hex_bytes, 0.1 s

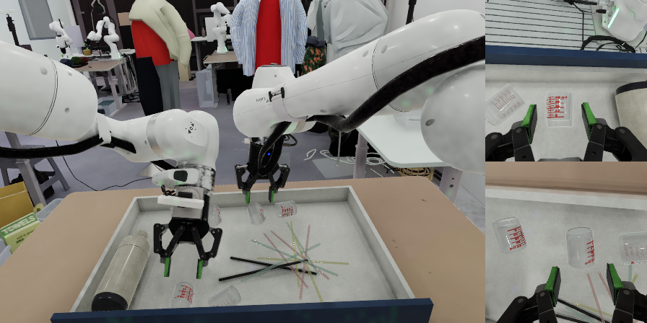R 14 472 722, -14 99 -3, 97 14 17, 55. L -150 476 469, -11 69 -72, -99 -13 3, 54. Camera 556, -3 45 89, 100 7 0

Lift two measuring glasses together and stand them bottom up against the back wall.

7FA7FF86080080080051B7C280783D800800800529
